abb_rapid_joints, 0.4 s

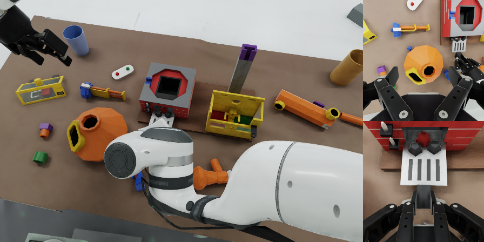R joints 28 28 33 -107 -61 131 100, 428 138 41, 52 -1 -85, -1 -100 0, 25. L joints -1 -21 2 -120 -14 105 10, 478 391 299, 12 -23 -97, -6 -97 23, 88. Camera 140 4 763, 45 8 -89, 19 -98 1
T_ROB_R: MoveAbsJ [27.7,28.2,33.4,-106.6,-61.0,131.1,99.5], vmax, fine, tool0;
T_ROB_R: g_MoveTo 24.7;
T_ROB_L: MoveAbsJ [-1.1,-20.7,1.8,-120.2,-13.9,105.3,9.8], vmax, fine, tool0;
T_ROB_L: g_MoveTo 87.6;

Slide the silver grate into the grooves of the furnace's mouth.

T_ROB_R: MoveAbsJ [27.3,28.3,33.2,-106.6,-61.3,131.7,99.1], vmax, fine, tool0;
T_ROB_R: g_MoveTo 0.0;
